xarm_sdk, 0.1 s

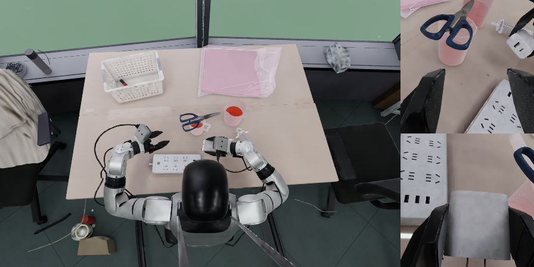R 266 -20 108, 22 86 -45, 97 -13 23, 48. L 279 157 168, 51 -78 -36, -76 -60 23, 51. Camera -45 20 981, 39 -1 -92, 0 -100 1
right.set_servo_cartesian([266.4, -19.9, 108.3, 153.4, -59.4, 105.8])
right.set_gripper_position(482)
left.set_servo_cartesian([278.7, 157.3, 167.7, 147.3, -64.5, -21.7])
left.set_gripper_position(513)

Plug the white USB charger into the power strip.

right.set_servo_cartesian([272.7, -3.5, 142.2, 128.9, -61.5, 122.2])
right.set_gripper_position(365)
left.set_servo_cartesian([280.7, 145.5, 183.0, 143.5, -61.3, -23.2])
left.set_gripper_position(507)
